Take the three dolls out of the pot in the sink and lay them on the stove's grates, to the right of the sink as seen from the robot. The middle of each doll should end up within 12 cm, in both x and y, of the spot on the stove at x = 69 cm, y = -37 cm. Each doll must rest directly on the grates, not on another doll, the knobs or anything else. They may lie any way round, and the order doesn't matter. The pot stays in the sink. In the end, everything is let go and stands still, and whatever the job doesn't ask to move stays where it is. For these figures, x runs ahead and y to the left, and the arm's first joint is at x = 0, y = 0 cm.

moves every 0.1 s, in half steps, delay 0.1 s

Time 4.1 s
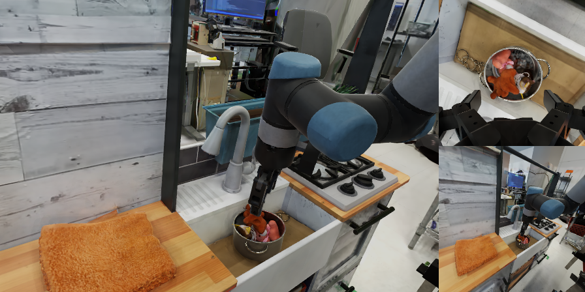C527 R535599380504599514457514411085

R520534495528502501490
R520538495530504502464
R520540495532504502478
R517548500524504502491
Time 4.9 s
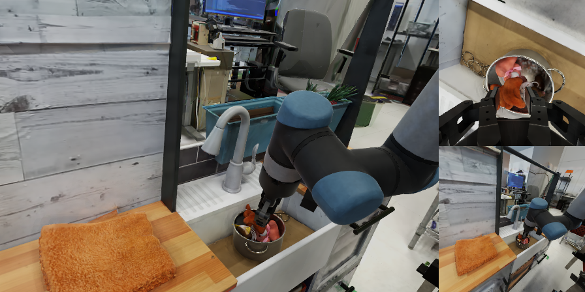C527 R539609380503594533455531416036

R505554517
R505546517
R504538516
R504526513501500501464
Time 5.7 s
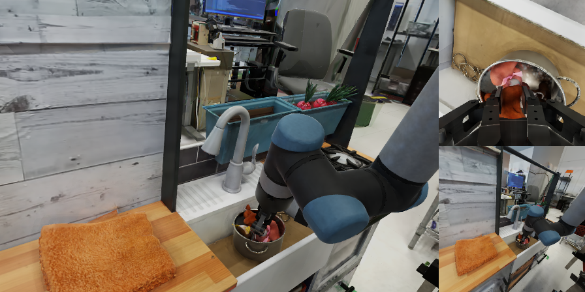C527 R539618383503594534455531416026

R503500503500500500475
R503500503500500500475
hold
hold
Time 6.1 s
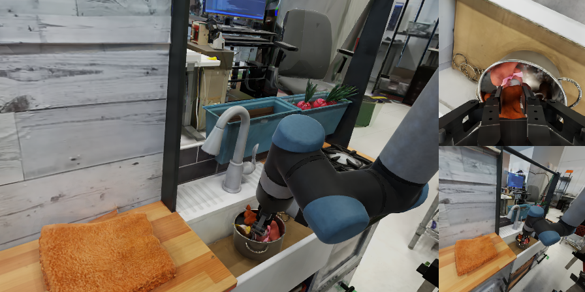C527 R539618383503594534455531416026

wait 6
R504484493497500497490
R510468487494500497490
R516448482492500494490
R522432476490500493490
R520416478490500493490
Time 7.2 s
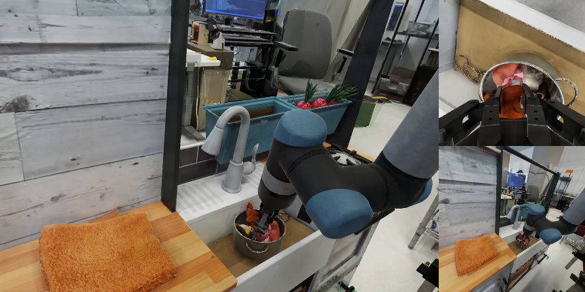C527 R540615382504595532456530416026

R519402479492500494490
R521374491494500497490
R525348500
R552352525499508504490
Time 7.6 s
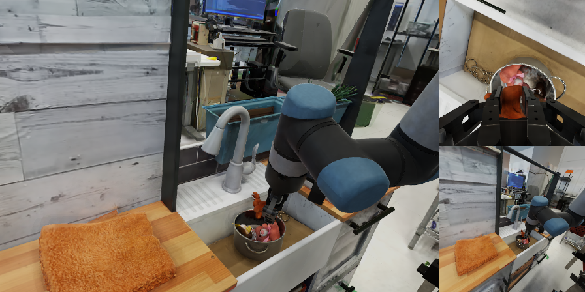C527 R543604380506596528456528415026

R576364547500516508490
R589396558500520511490
R595422564500520511490
R581448555498518510490
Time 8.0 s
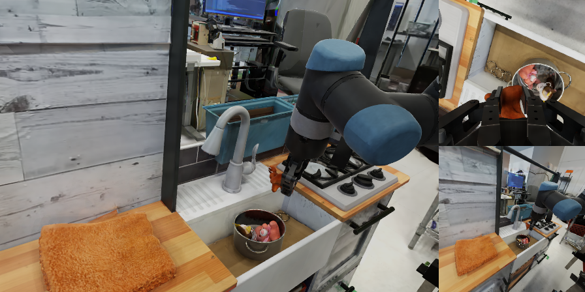C527 R550588385505596528451527417026

R567464544500514508490
R545478529500510506490
R527484519500506503490
R514490512
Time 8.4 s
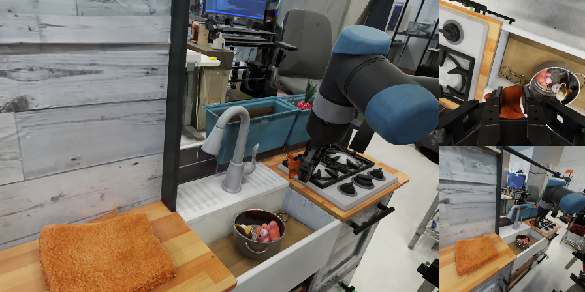C527 R559584390503596527445524420026

R507492507
R501492504
R500492503
R500494503
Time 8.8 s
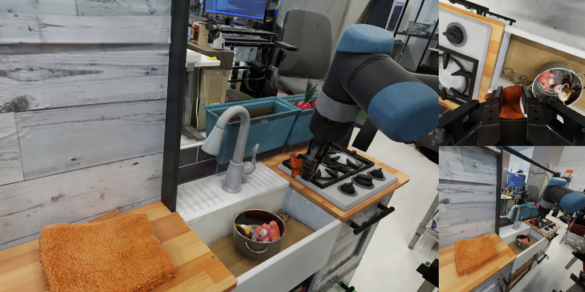C527 R560584391503596527444524420026

R500496503
hold
hold
hold
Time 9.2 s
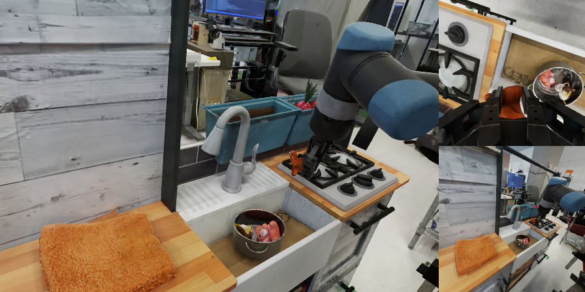C527 R560583391503596527444524421026

hold
R510500513499502501490
R519500526497504503490
R541500555494508503490
R561500580493512504490
R580502609489518505490
R595504628487522507490
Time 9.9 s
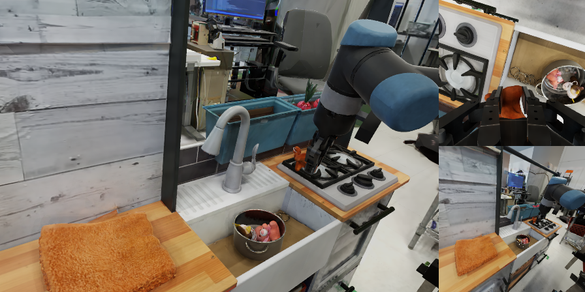C527 R564582398503597526442522422026

R606504642486524508490
R612504648486526508490
R613504649484526507490
R613506649484526507490
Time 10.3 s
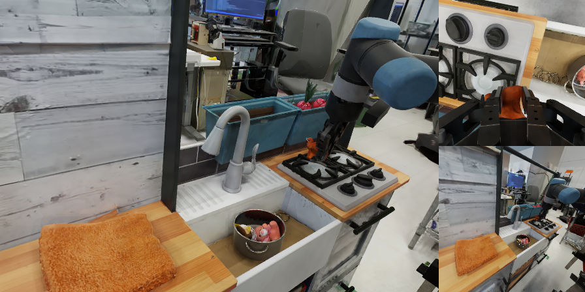C527 R576581414502598520434517427026

R605508638484524507490
R597512626484524507490
R577528600489518505490
R562542579493512504490
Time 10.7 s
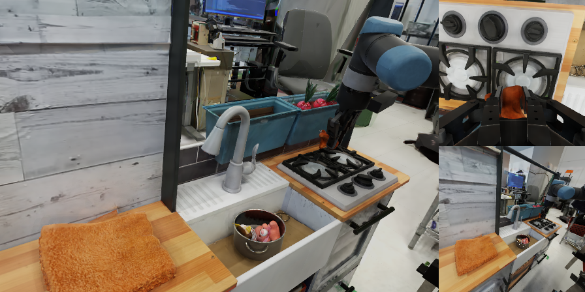C527 R588581432501599515426511433026

R541550552494506503490
R526554533
R515550516
R507546507
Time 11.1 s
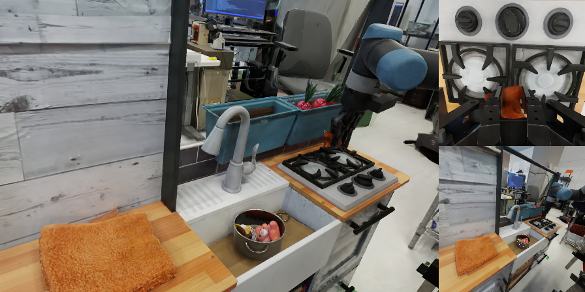C527 R594585440500599512423508436026

R503536500500500500522
R501528499500500500522
R500520497500500500522
R500516497499500499522
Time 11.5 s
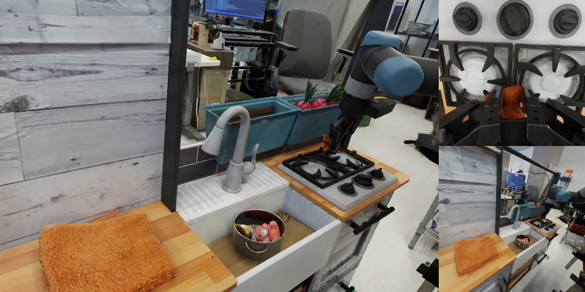C527 R595589441500599512423508436028

R500514494497500500517
R500512494
R499510496
R499508496
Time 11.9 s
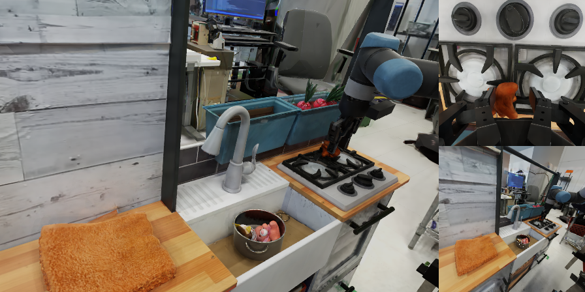C527 R595590441500599512423508436047

R499504499
hold
hold
hold
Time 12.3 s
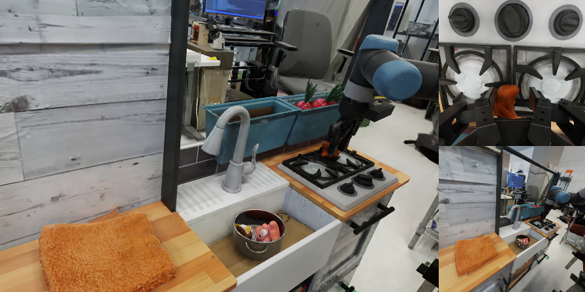C527 R595591440500599511423507436047

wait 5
R500480497
R500462497
R496430487501498501493
R491402479501496501493
R459416437498478516493
R430440401497460528490
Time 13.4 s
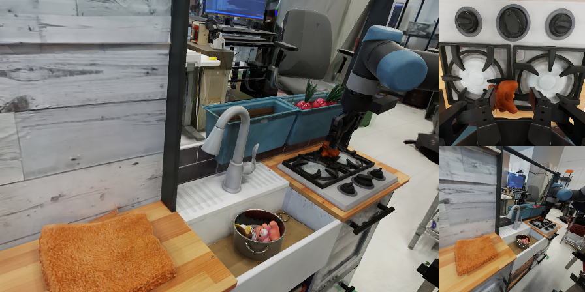C527 R595584439500599512424507436044

R402468369494446539500
R384490348492436547500
R379502336493432551500
R374506332493430551500
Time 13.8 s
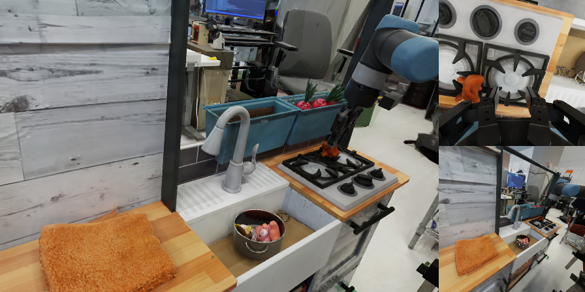C527 R584579425484598507438495422038

R375510329495430552500
R376510331495430552500
R381518345493434551500
R387526359493438548500
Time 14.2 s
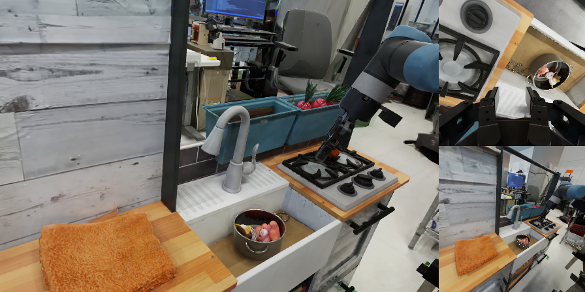C527 R569581405462593496466482408037

R399542386495454535500
R408554408497470523500
R418572429498484513500
R425584445498492507500
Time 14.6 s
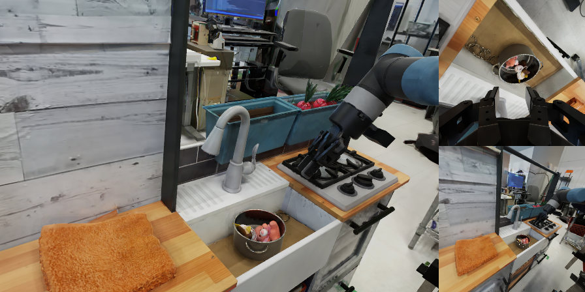C527 R556585391450585485489477403037

R429594455
R431598461
R436598465
R440594469
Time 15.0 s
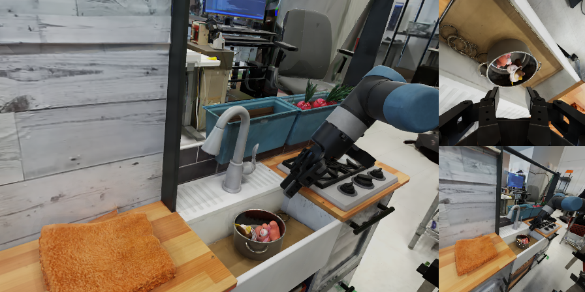C527 R548595386449584484491476403037

R451580475
R459564481
R473544487
R483528491
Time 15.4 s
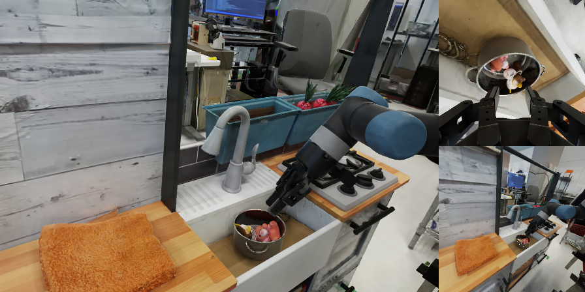C527 R541605383449584484492476403037

R490516496
R494508497
R497504497
hold
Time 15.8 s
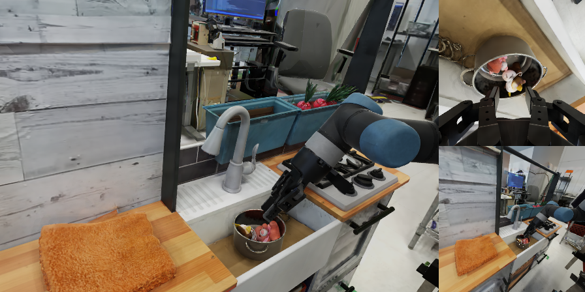C527 R540608382448584484492476403037

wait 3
R500500497507492499500
R497502494516484499500
R492506491527472499500
R489508488537464498500
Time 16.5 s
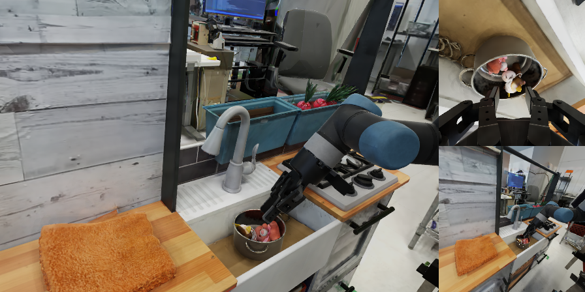C527 R539608382449585484494478403037

R486514488538466499500
R482520487535468499500
R478532488524478499500
R473544490514486500500
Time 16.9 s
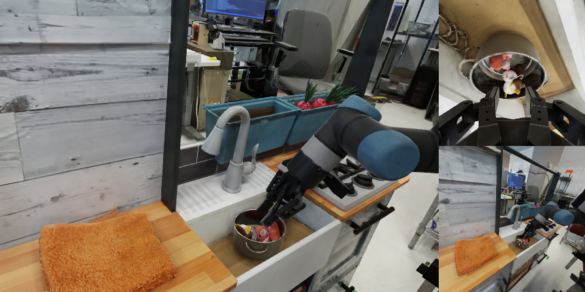C527 R538610381451587490508493401037

R472550491507492499500
R470554492
R472552494
R475548497
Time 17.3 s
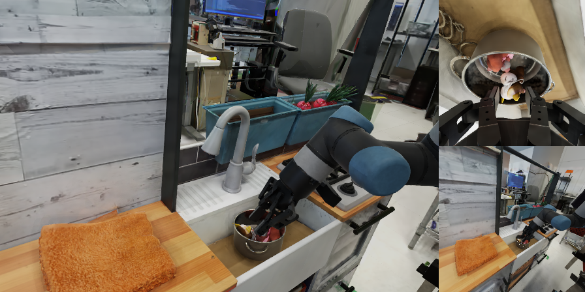C527 R534615379451587492512497401037

R479540498
R482534498
R489522500500500500463
R492514500500500500463
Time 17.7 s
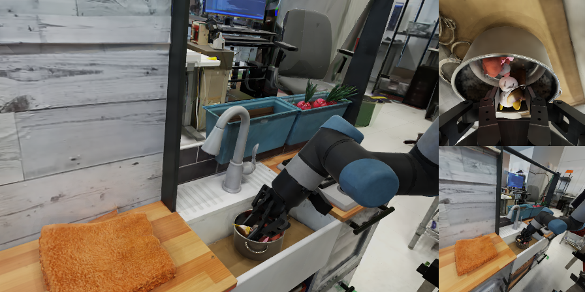C527 R532620379452587492513497401037

R496508501500500500463
R499504501
R499504501500500500469
R499502501500500500469
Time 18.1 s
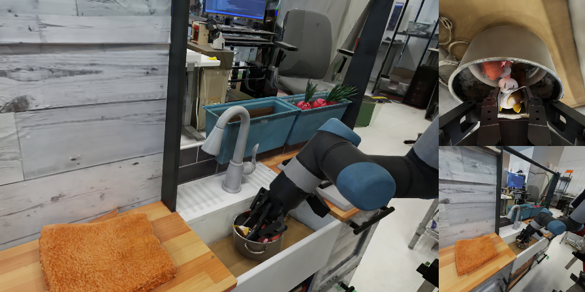C527 R531621379452587492513497401031

R499502501500500500469
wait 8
R508484500
R514470500
R523450503
R530434505
R530418508
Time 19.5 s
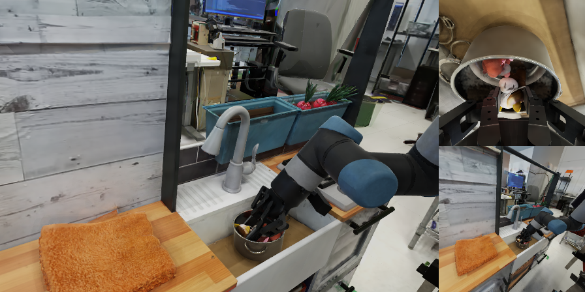C527 R532619379452587491513497401031

R528408506
R523382506
R517356506
R536342523507498490490
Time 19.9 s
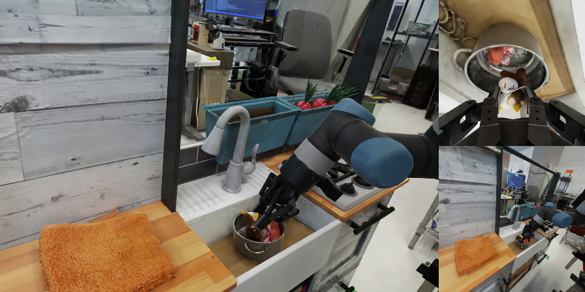C527 R535609379452587491513497401031

R557334539515496480490
R587358558523492469490
R606382573529490461490
R610412574528490460490
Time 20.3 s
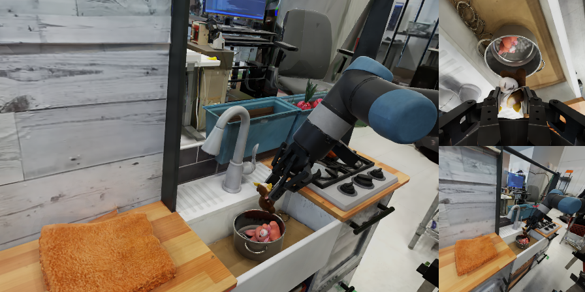C527 R540591383458590495514501401031

R606434573526490461490
R587452558522492468490
R568462548517494475490
R546472533512496483490
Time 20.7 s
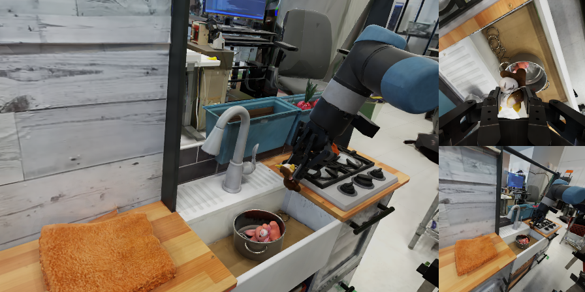C527 R552583391472596503520508402031

R531480523507498490490
R518486516506500494490
R511488512
R508490509
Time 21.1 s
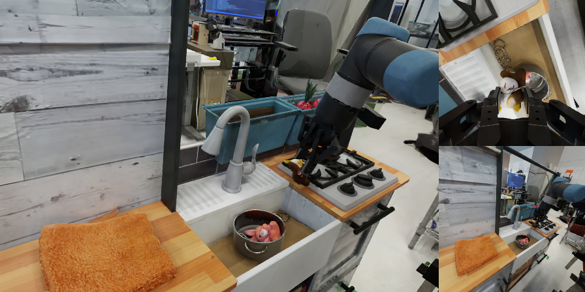C527 R556581393478597506521511403031

R507490507
R506492506
R504494504
hold
